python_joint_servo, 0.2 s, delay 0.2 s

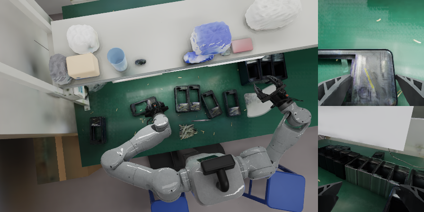R joints -111 -66 149 -118 21 36 65, 362 -414 265, 90 35 -26, 37 -93 2, 79. L joints 35 -33 4 -122 -102 -1 70, 407 176 30, 64 7 -77, 12 -99 0, 59. Camera 234 196 1384, 11 -4 -99, -23 -97 1
right.servo_j([-1.936, -1.157, 2.595, -2.067, 0.358, 0.628, 1.132])
right.gripper.move(0.079)
left.servo_j([0.614, -0.570, 0.061, -2.130, -1.785, -0.022, 1.219])
left.gripper.move(0.059)

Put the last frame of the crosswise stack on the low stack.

left.servo_j([0.611, -0.569, 0.059, -2.135, -1.782, -0.023, 1.221])
left.gripper.move(0.042)
